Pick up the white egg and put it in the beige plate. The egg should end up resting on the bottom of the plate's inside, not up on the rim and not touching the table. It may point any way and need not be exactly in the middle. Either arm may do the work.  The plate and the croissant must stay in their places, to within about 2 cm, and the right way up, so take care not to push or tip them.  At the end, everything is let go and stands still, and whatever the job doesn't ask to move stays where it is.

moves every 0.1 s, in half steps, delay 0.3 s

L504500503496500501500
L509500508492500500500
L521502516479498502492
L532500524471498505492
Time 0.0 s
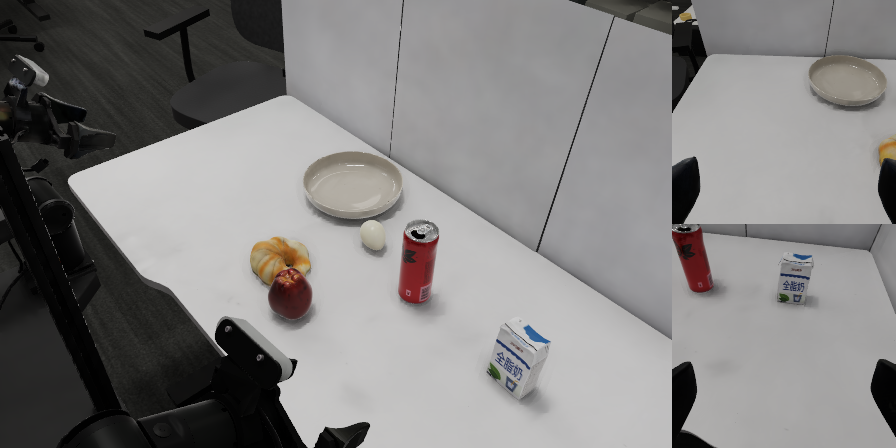C541 R502630333566548558569494427100 L406626454567543561568499427100

L556496535460494507492
L578494541451490509500
L594500542451486511494
L584498528464488507500
L603500526464486507500
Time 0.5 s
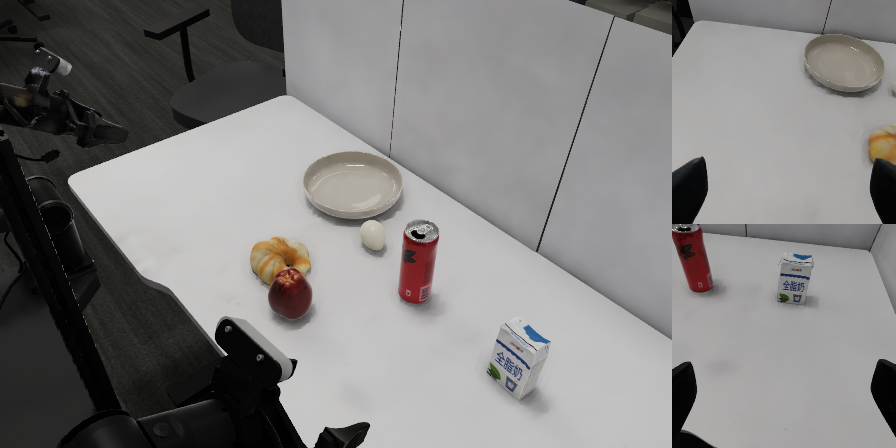C541 R502630333566548558569494427100 L411627458563557553570488429090

L621506527468480510495
L643514527465476514495
L654522513470476510494
L653526507476474510500
L653534499480474508494
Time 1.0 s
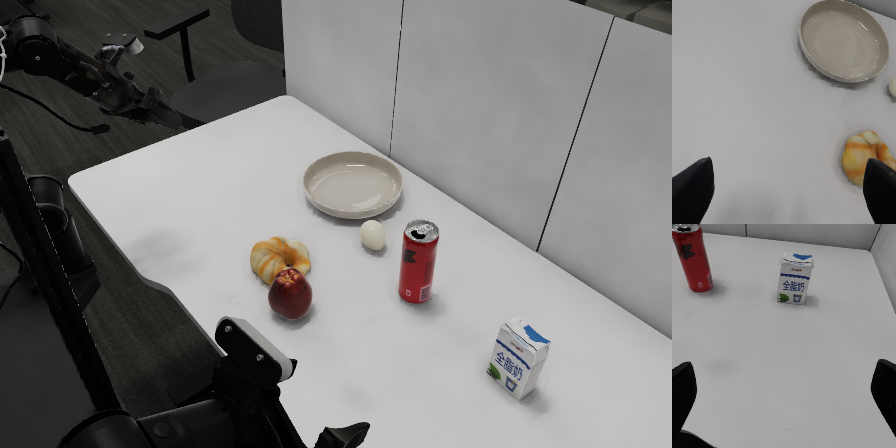C541 R502630333566548558569494427100 L432629464552577538578476442082

L652542494482474507495
L647546487487472504494
L644552483489472504500
L641558478491470502500
L635564475492470500500
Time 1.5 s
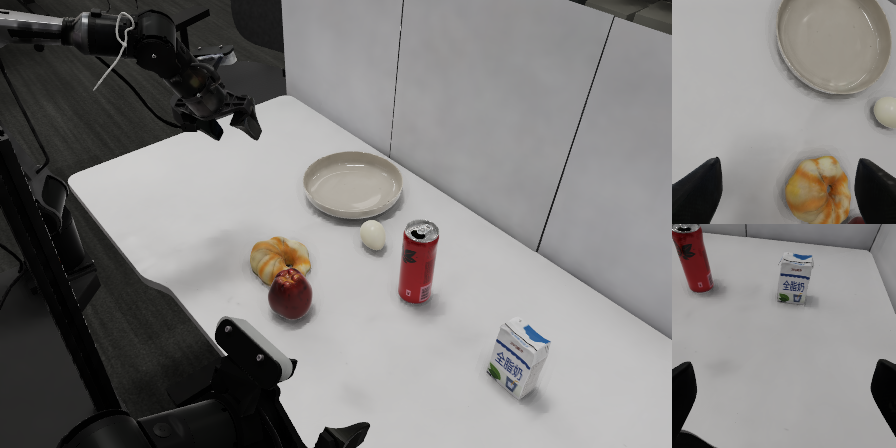C541 R502630333566548558569494427100 L463637465538587532589476462073

L630570472492468499500
L626574471494466499500
L618576469494464497500
L610578470495464495500
L588568474497468493500
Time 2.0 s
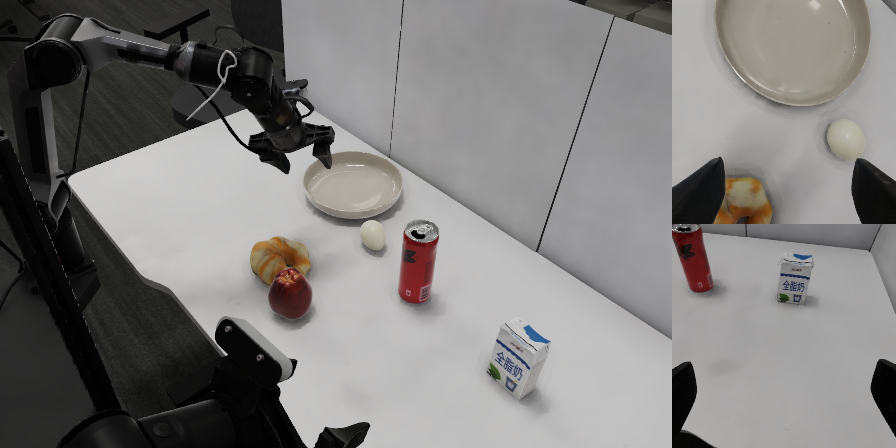C541 R502630333566548558569494427100 L490649461531589532594474480070

L574560477499472494500
L550542485499478496500
L533528488501484496500
L515512495500490498500
L505502497
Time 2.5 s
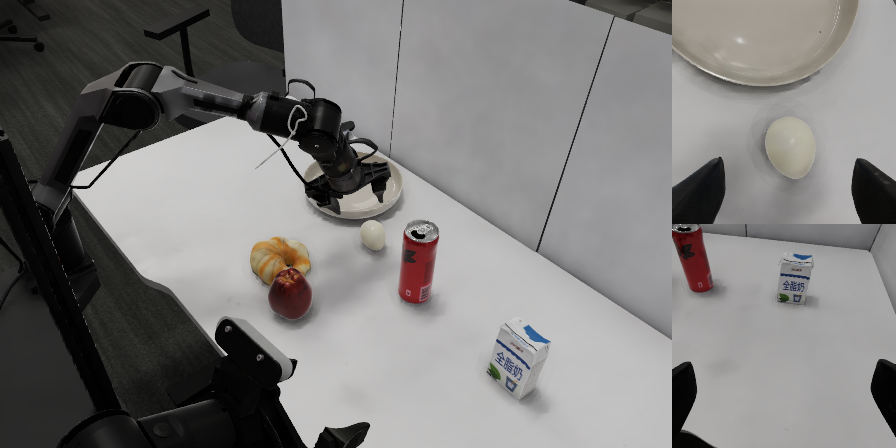C541 R502630333566548558569494427100 L513666454528589536595469504070

hold
hold
hold
L506520503502496509500
L513542509504490513500
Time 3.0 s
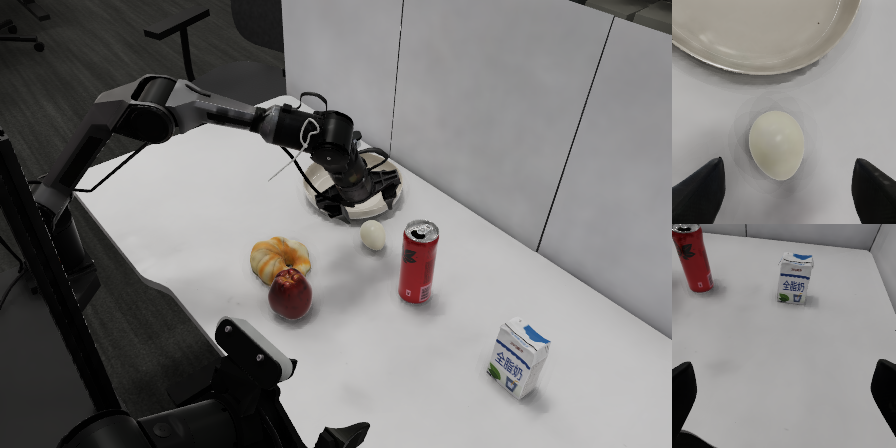C541 R502630333566548558569494427100 L516668454527589537594467509070

L510556512501490515500
L502558511501490515500
L500548510500492510500
L500528510501494506500
L500522510
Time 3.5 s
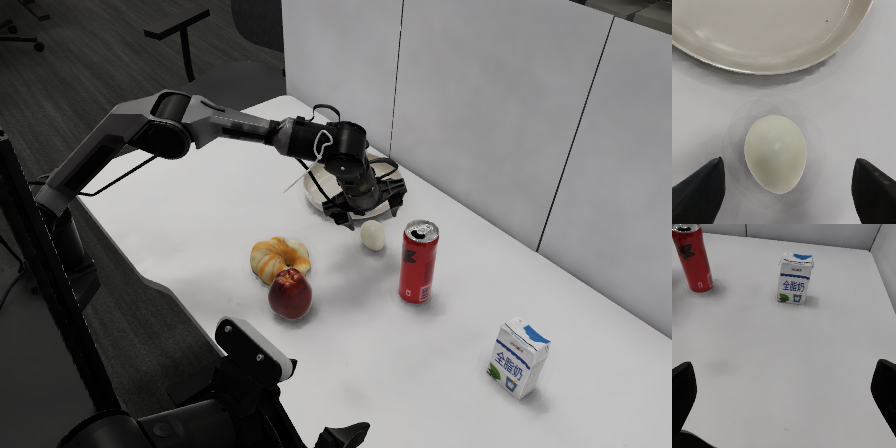C541 R502630333566548558569494427100 L518674455521590539595472513070

L500520510
L500520512
L500520512
L500520512
L502522513
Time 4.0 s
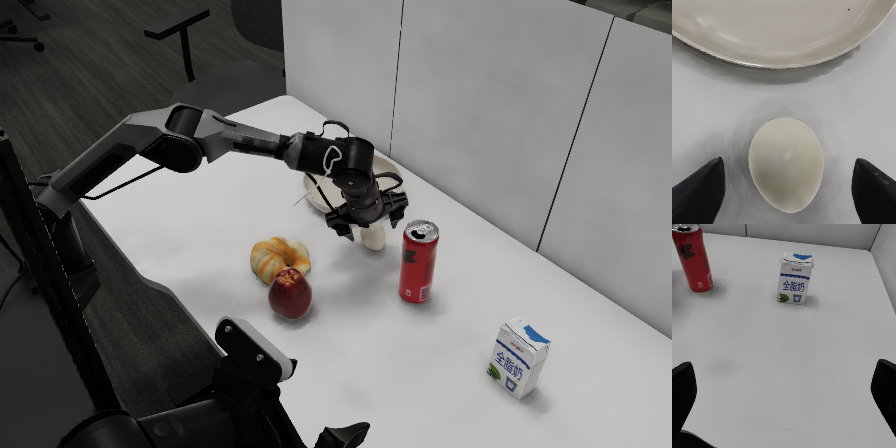C541 R502630333566548558569494427100 L518680455516590539596476515070

L502524513
L500520510500498500495
L498512510500498500495
L498508510500500500492
L498506510500500500492
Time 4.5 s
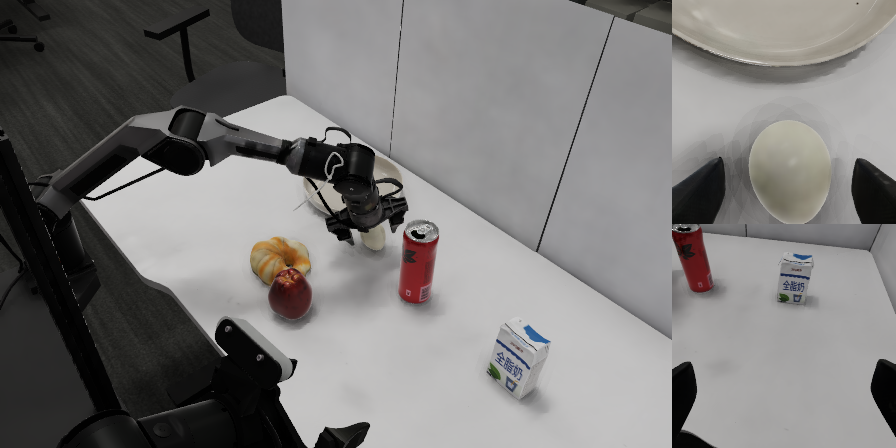C541 R502630333566548558569494427100 L518683455516591539596476515069

L500506510500500500492
L500504508500500500492
L499502506500500500492
L499504504500500500492
L500502502500500500492
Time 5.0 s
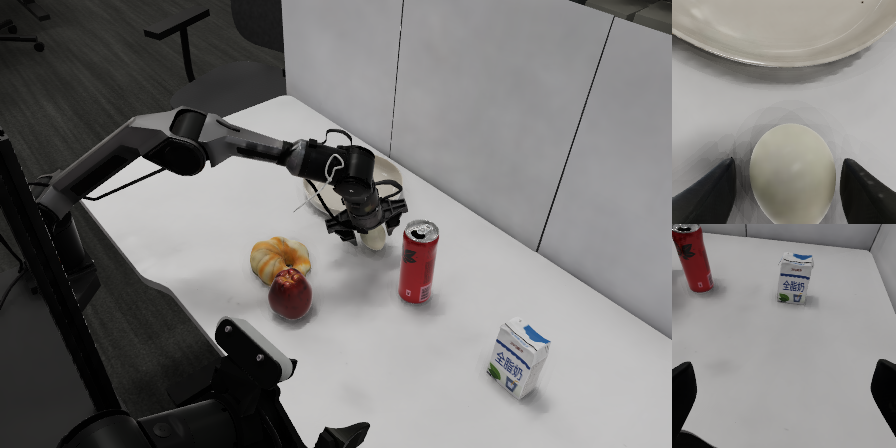C541 R502630333566548558569494427100 L518684456516591539596476516055

L500500500500500500492
L500500500500500500492
L500500500500500500495
L500500500500500500495
L500500500500500500506
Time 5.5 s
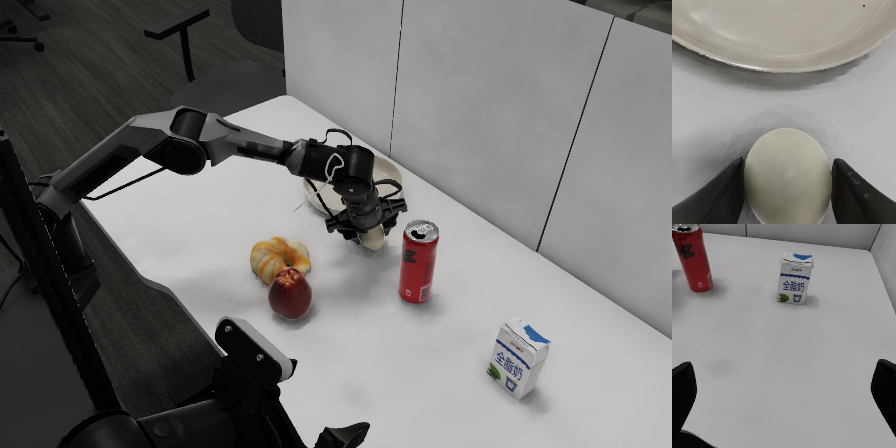C541 R502630333566548558569494427100 L518685457516591539596476516046

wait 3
L498492500
L496484499
L488464498503504496500
L480444498503508493500
L464418499507514483500
L451404501509520475500
L428396505514524470500
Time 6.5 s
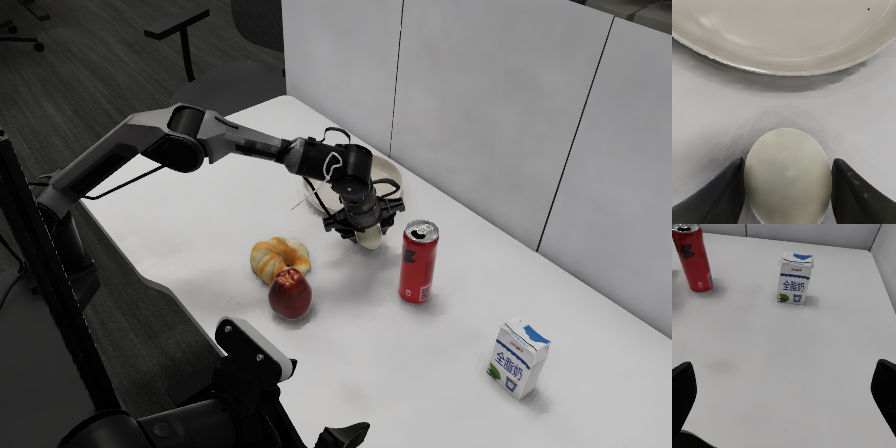C541 R502630333566548558569494427100 L516683457515591540596477515046

L415390508518528469500
L405392519521530474500
L399392526523530478500
L407400552524530490500
L414408575525528499500
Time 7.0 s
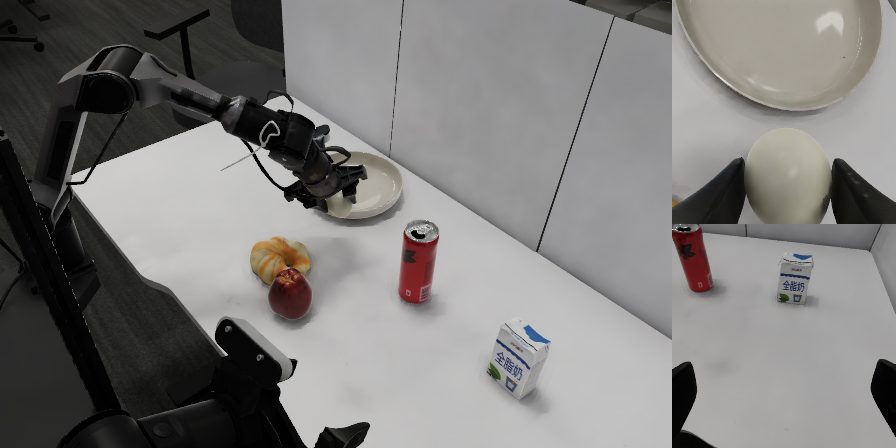C541 R502630333566548558569494427100 L501665459534584543593463498046

L468448604524528511500
L514484617523530519500
L560526603515530527500
L582552585508530532500
L586570563502528535500
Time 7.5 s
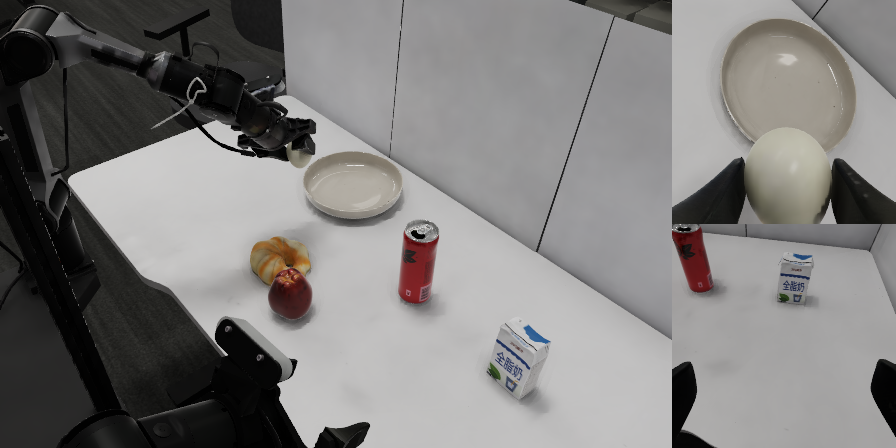C541 R502630333566548558569494427100 L486648473545575548589463474046

L578576549497526536500
L562578538495524538500
L553578532493522535500
L539574522492518533500
L532570514490516531500
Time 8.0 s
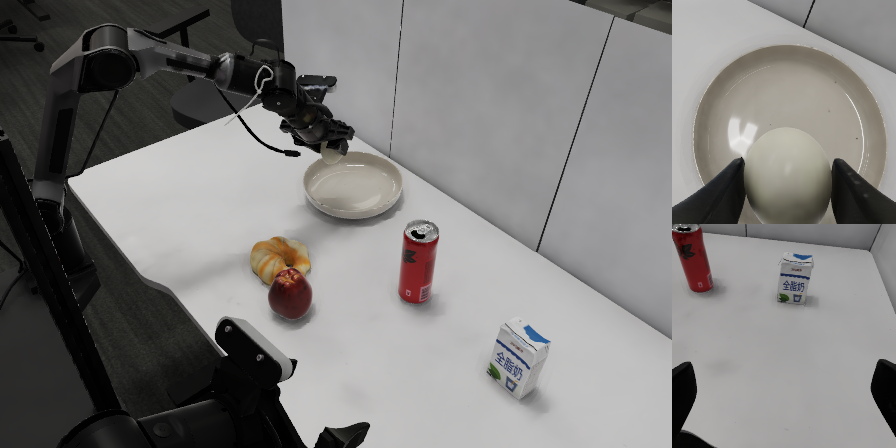C541 R502630333566548558569494427100 L501660490536582544588485455046

L521560508492512523500
L516554503493510515500
L510544502495506507500
L510534500
L508522500
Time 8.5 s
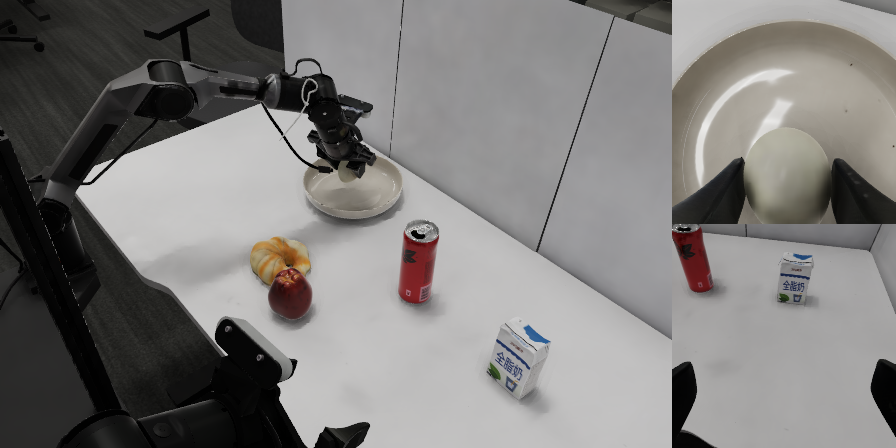C541 R502630333566548558569494427100 L508676495522590537584502445046

L511512498
L511504498
L511498498
L511496498
L509496498
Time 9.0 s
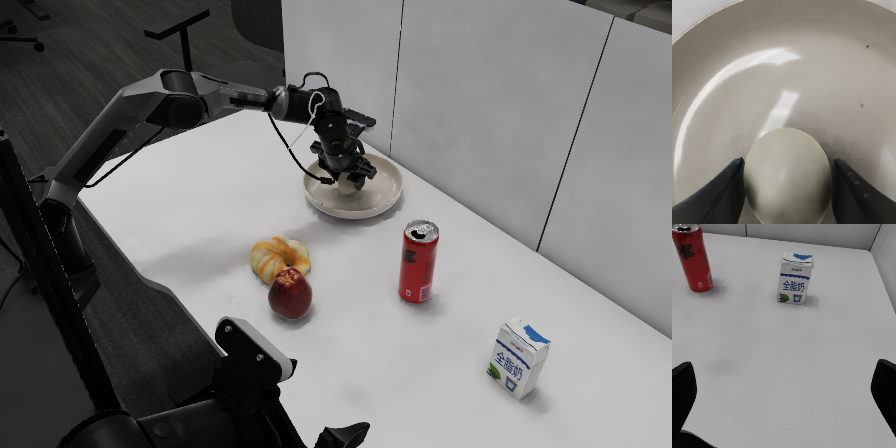C541 R502630333566548558569494427100 L508683496519591536582505444046

L509496498
L509496498
L507496497
L505496497
hold
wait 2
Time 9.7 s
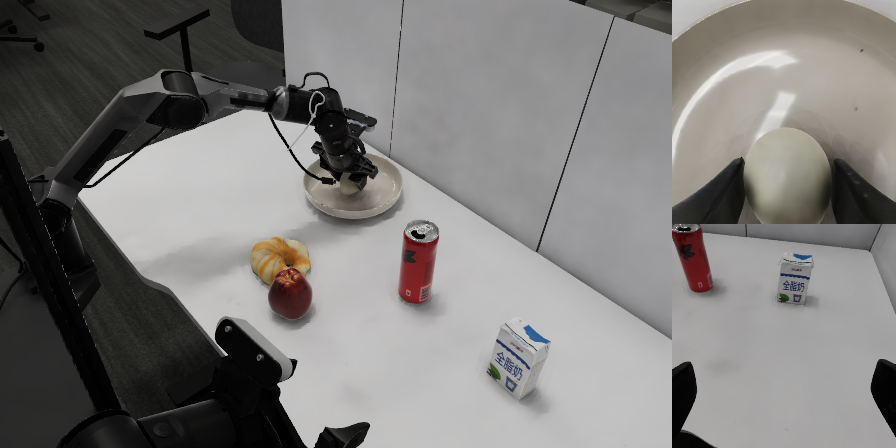C541 R502630333566548558569494427100 L509683496521591535583503444046

L502498500500500500524
L502498500500500500524
L500500500500500500515
L496504499
L496504499
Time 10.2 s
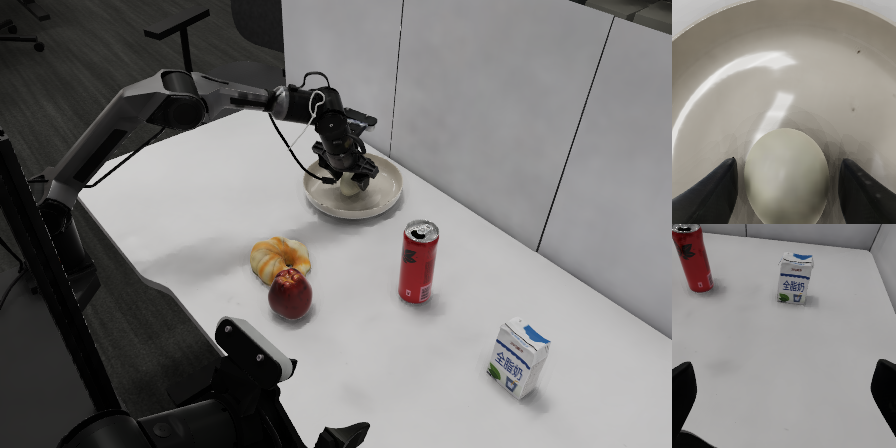C541 R502630333566548558569494427100 L510683496521591535583502444055

L496504499
L496504499
L496496497
L496488497
L495468493
L492450490
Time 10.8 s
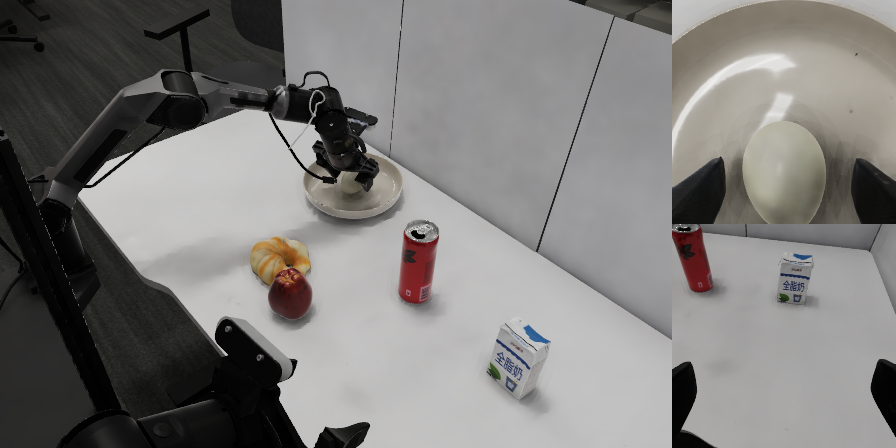C541 R502630333566548558569494427100 L510682496522591535583502444070

L488422486
L489402484
L490396480
L492398476
L496420479
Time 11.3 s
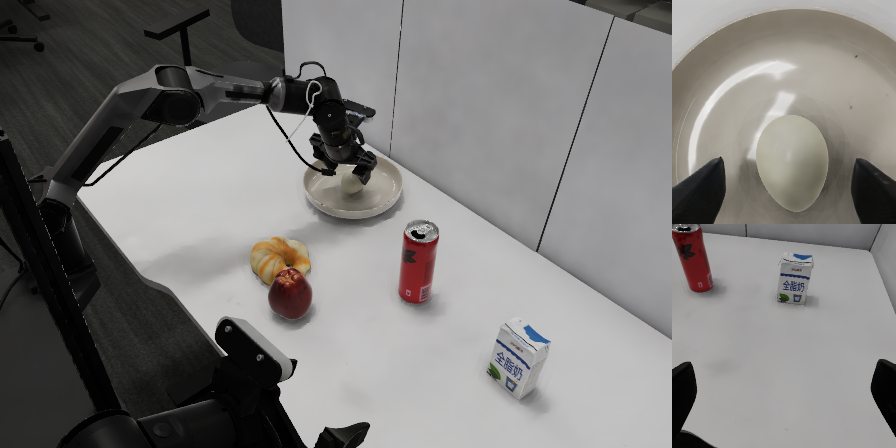C541 R502630333566548558569494427100 L508676495520591535583503444070

L497440481
L499464485
L500478490
L502484490
L503484493
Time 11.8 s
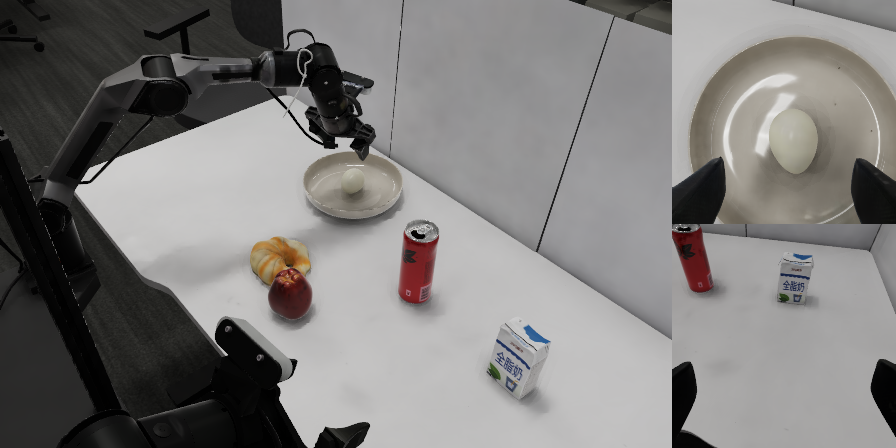C541 R502630333566548558569494427100 L507662493521591535583503445070

L503484493
L503484493
L503488493
L503492494
L500496498
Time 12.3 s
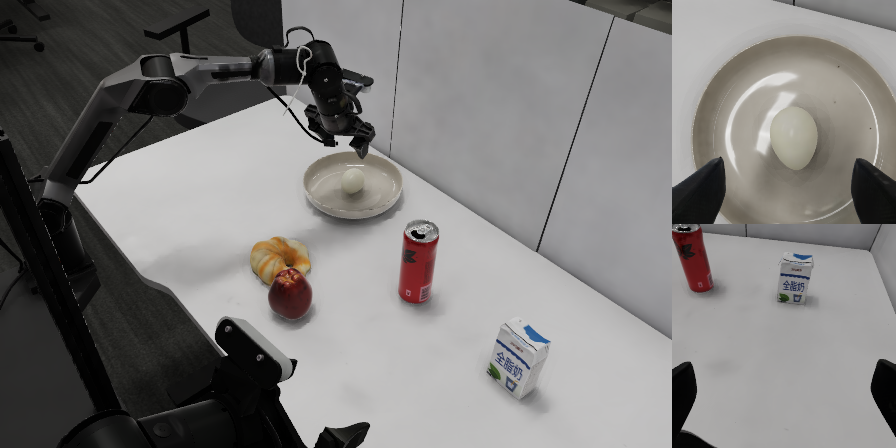C541 R502630333566548558569494427100 L507660493520591535583503444070

hold
hold
hold
hold
hold
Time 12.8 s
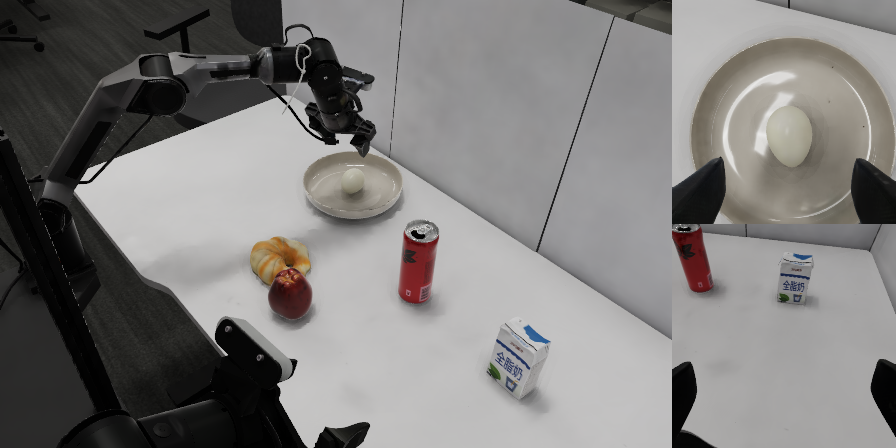C541 R502630333566548558569494427100 L507659492521591535583502444070

hold
hold
hold
hold
hold
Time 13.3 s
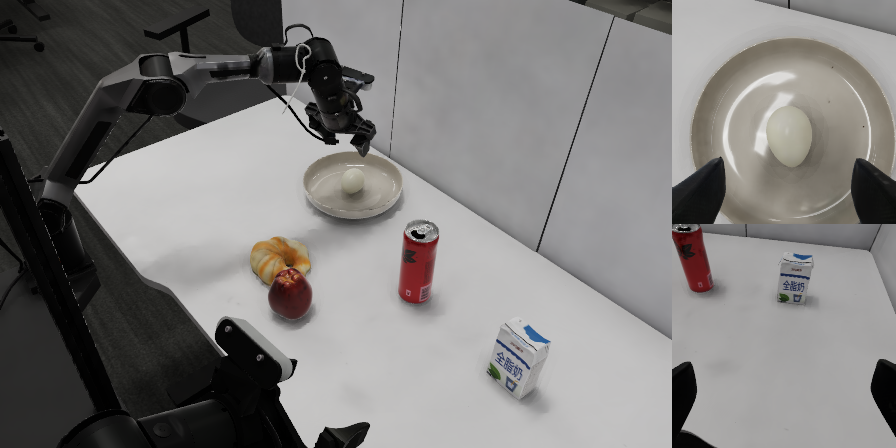C541 R502630333566548558569494427100 L507659492521591535583502444070

hold
hold
hold
hold
hold
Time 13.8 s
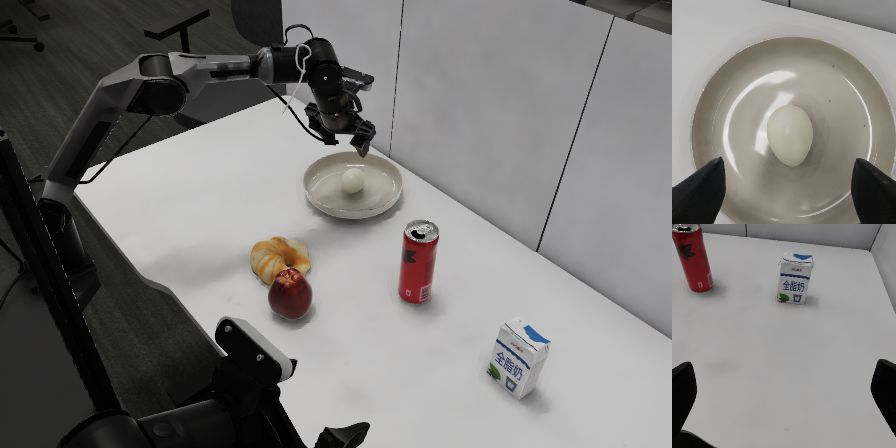C541 R502630333566548558569494427100 L507659492521591535583503444070

done
